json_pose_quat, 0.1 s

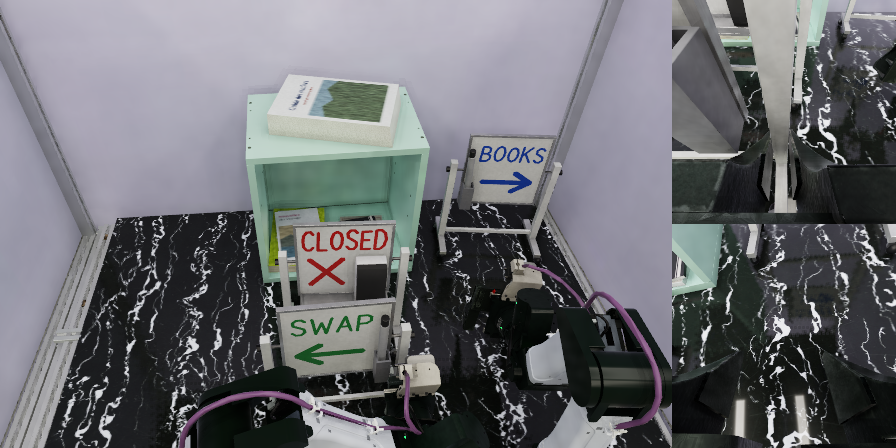R 379 -330 55, 94 -2 -34, -8 -98 -16, 87. L 216 -108 90, 99 1 -10, 1 -100 0, 15. Camera -261 44 926, 73 -6 -68, -9 -100 0
{"right": {"position": [0.379, -0.330, 0.055], "rotation": [0.043, -0.816, 0.080, -0.571], "gripper": 0.087}, "left": {"position": [0.216, -0.108, 0.090], "rotation": [0.003, -0.742, -0.004, -0.670], "gripper": 0.015}}

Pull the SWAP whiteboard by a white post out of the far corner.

{"left": {"position": [0.217, -0.107, 0.092], "rotation": [0.011, -0.739, -0.003, -0.674], "gripper": 0.000}}
